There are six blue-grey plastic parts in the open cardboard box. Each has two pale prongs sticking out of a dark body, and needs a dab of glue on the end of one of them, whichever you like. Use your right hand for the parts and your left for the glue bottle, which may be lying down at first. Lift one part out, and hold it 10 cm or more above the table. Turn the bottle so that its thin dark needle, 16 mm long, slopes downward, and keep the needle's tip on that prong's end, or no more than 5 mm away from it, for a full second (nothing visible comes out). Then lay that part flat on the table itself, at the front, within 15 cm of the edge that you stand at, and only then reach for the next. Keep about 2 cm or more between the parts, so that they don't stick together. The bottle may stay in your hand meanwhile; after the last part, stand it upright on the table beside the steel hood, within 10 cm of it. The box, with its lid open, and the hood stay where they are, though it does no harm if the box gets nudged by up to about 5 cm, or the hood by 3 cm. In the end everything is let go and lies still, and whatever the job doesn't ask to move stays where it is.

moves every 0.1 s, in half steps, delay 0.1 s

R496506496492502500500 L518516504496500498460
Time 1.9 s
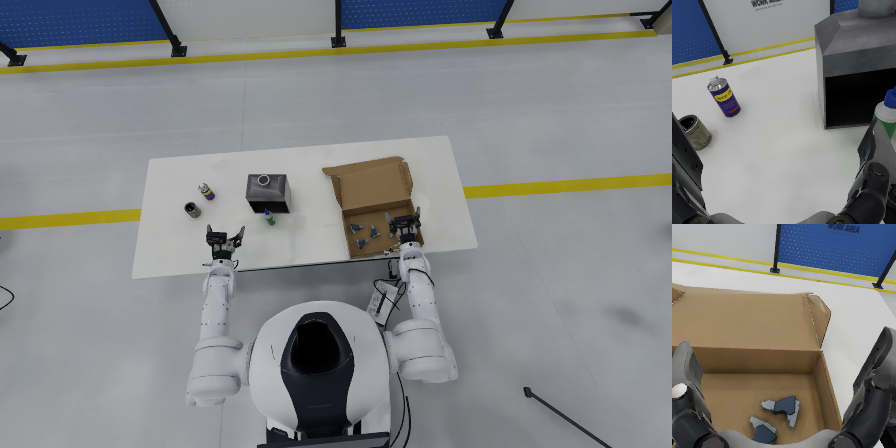C568 R559787386488504599598486512120e574776243 L391786370496503600598518504120e397774228

R492512492484502500500 L536532507494498494460
R486512488478502502500 L552546509492498492472
R484512488476502502500 L556550511490498492491
R484508490480502502500 L550544509490498492500
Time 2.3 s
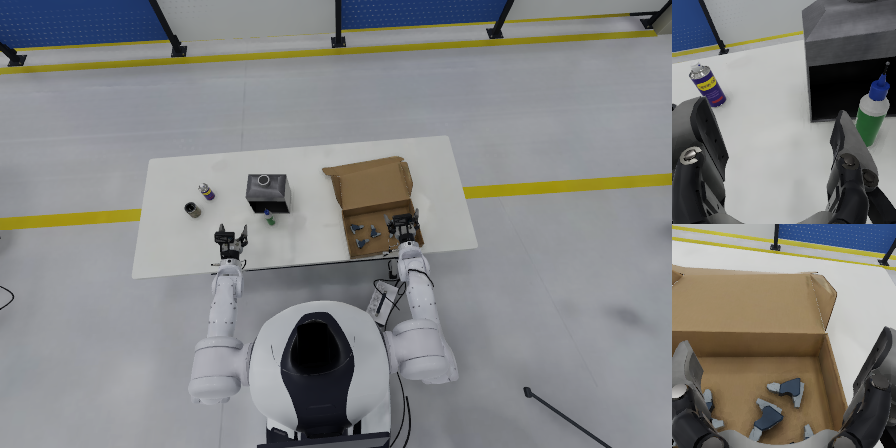C568 R558790384490517598599489512120e574776243 L398793371494508599599514505082e401776229

R486510490480502502500 L550544511492498492500
R484510490478502502500 L552548511492498492500
R484506492480502502500 L552546509492500492500
R484506492482502502500 L550544509490500492500
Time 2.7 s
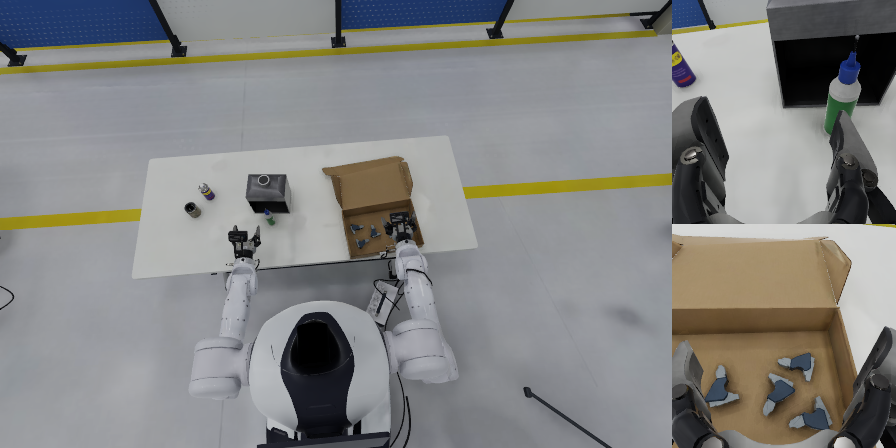C568 R556794381492533594599492512120e574776244 L408802373493514599599509506081e408778232

R486510490478504502500 L552548511490498492500
R486508490480502502500 L550542511492498492500
R484504492482502502500 L548542509492498492500
R486508492482502500500 L542538509492498494500
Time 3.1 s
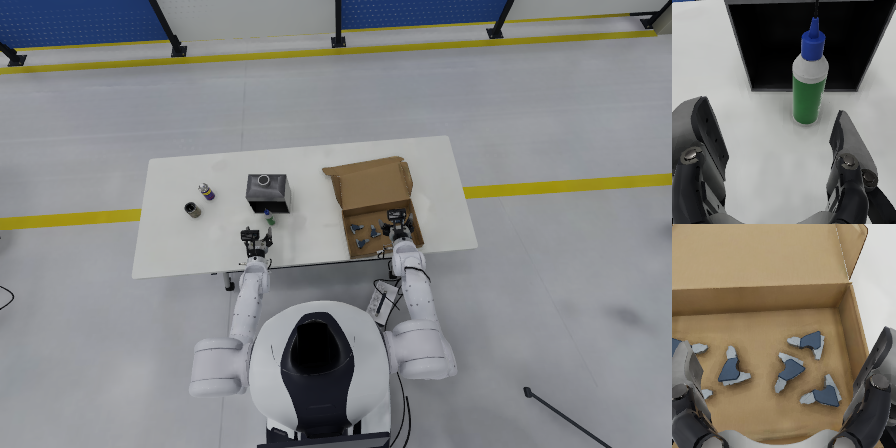C568 R554797379493547588599495510120e574777246 L418811375493521597600504507081e413780236

R486504496486502500500 L540536507492500494500
R490502496488502500500 L532528505494500496500
R492500498494500502500 L520518504
R490504496488500502500 L508506502
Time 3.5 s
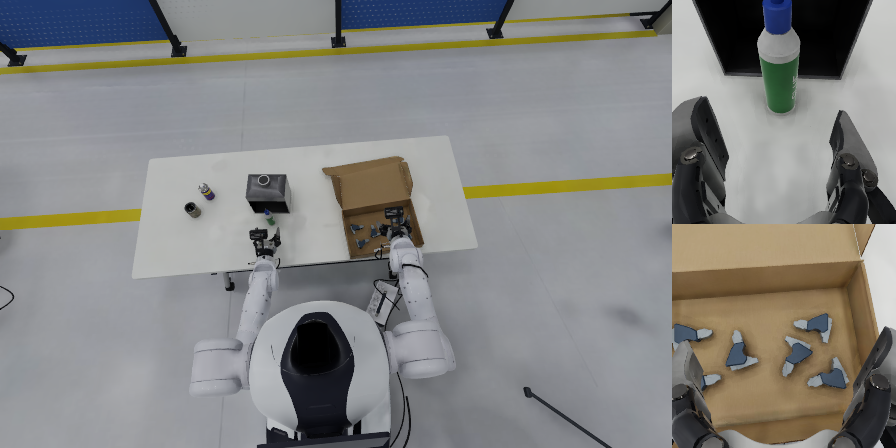C568 R552799377495557582600496509120e573777250 L425817376493526596600500507081e418781239

R488512492480502502500
R486508494482504502500
R490504498490502500500
R492504498490500500500
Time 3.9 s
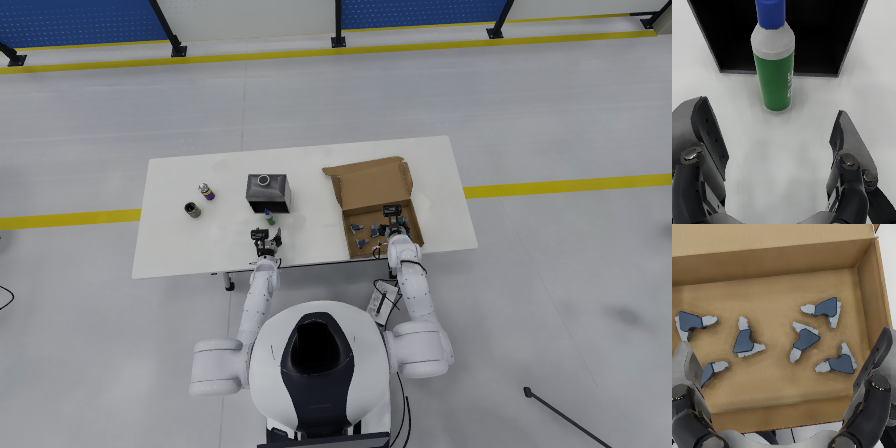C568 R550801376495566575600498508120e573778254 L425818376493526596600500507081e418781239

R492508494486502500500
R490508494486502502500
R490508494486502502500
R492506496490502502500
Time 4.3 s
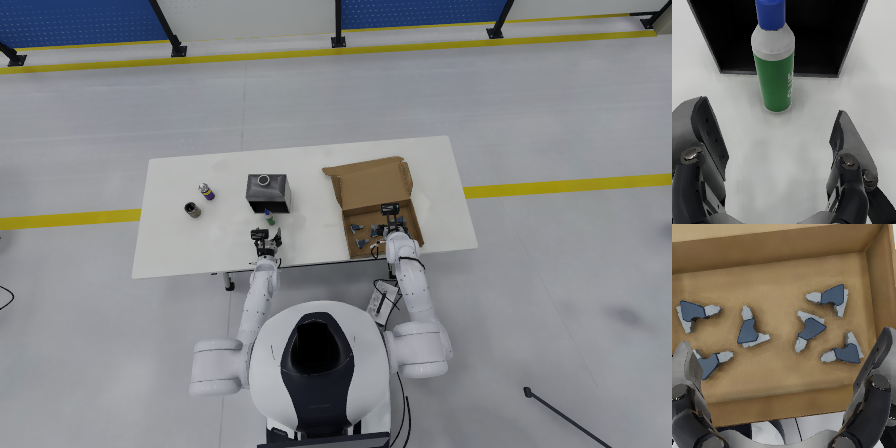C568 R549802374496572570600499507120e572778258 L425818376493526596600500507081e418781239

R494502500
hold
hold
hold
R488508500490498498460 L496504524
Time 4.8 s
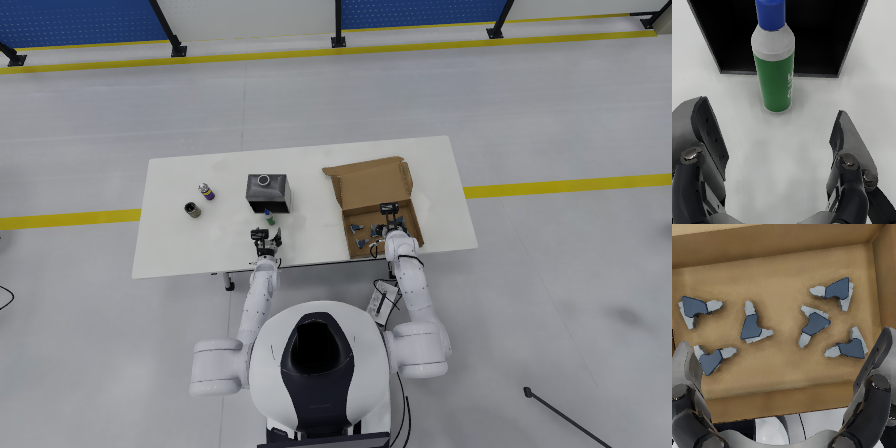C568 R548803374495575566600500506120e571778260 L425818376493526596600500507081e418781240

R476516498482496498460 L493508548
R464530501474496499460 L493504562
R460544501468496497471 L493502562
R468552503468494497483e497484566 L495500546
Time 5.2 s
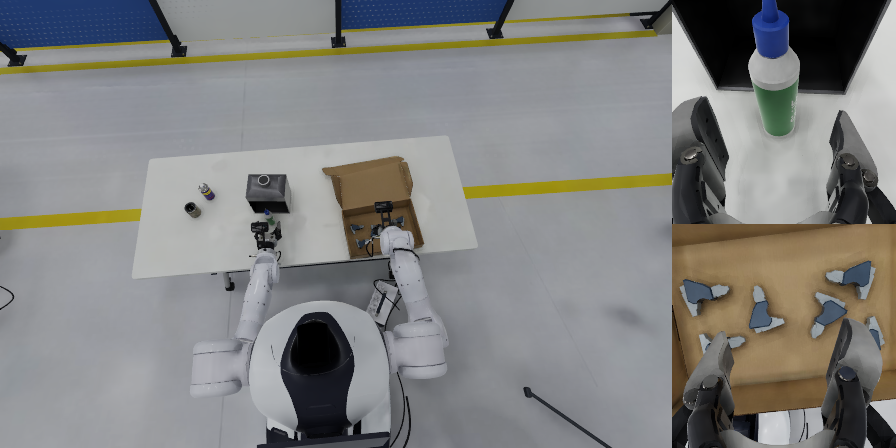C568 R543808373495584554600500508071e570777267 L424819386493526596600501507081e419781248

R480556502468494497493e505478564 L497502530
R494558500466494495500 L498504514500498498460
R492556500466494495500 L500502504500500498460
R496534502480496496500 L500502500500500498460
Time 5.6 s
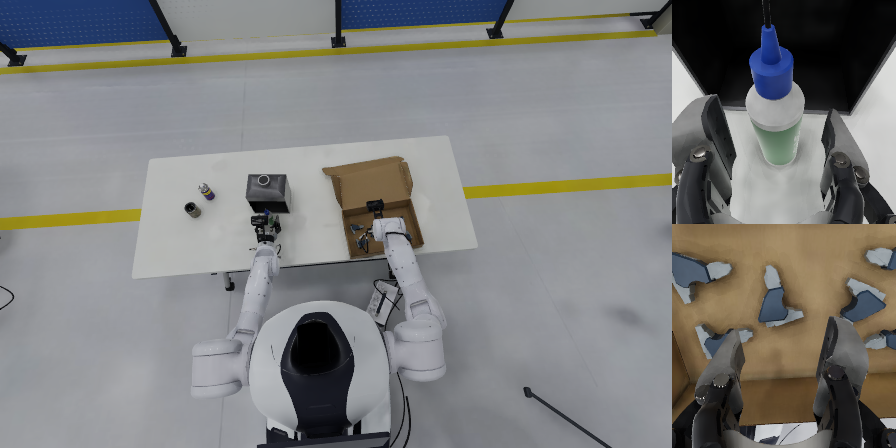C568 R539820372496595532599500512059e568774279 L424819391493526596600501507060e419780254

R500510502494498498500 L498502498500500500472
L498502498500500500484
L498502500500500500487
L498502500500500500487
